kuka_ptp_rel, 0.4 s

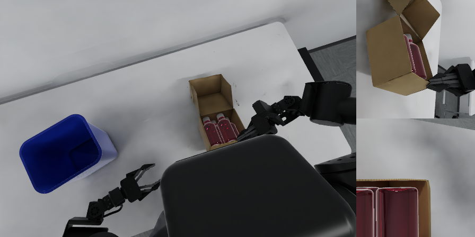R joints 4 -94 44 -129 -45 9 44, 161 -214 157, -24 72 -65, 92 -5 -39, 2. L joints 64 33 10 -129 8 -16 -53, 131 135 181, 24 -92 -32, -97 -26 0, 50. Camera 154 46 859, 21 -6 -97, -28 -96 0

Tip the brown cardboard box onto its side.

R: PTP_REL {A1 4.66, A2 -0.47, A3 7.82, A4 4.97, A5 19.47, A6 -17.67, A7 -17.50}
R: GRIP(0.0)
L: PTP_REL {A1 0.00, A2 0.05, A3 -0.01, A4 -0.01, A5 -0.03, A6 0.09, A7 0.00}
L: GRIP(50.4)
